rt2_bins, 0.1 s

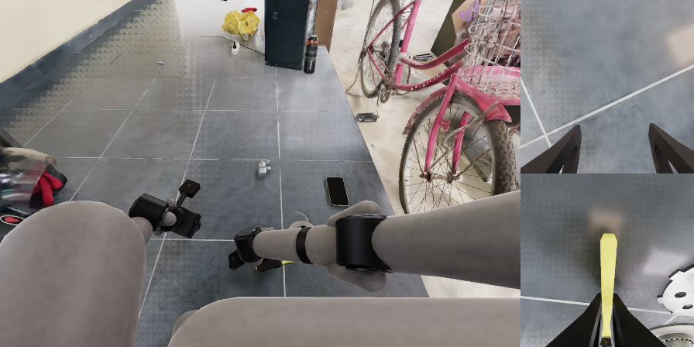R 414 20 21, 6 -29 -96, 99 17 1, 9. L 489 268 121, 43 -19 -88, -42 -91 -1, 55. Base. Camera 63 60 768, 70 0 -72, 0 -100 0

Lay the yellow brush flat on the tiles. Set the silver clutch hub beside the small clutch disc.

0 127 128 127 128 128 128 255 128 128 128 128 128 128 98 128 128 128
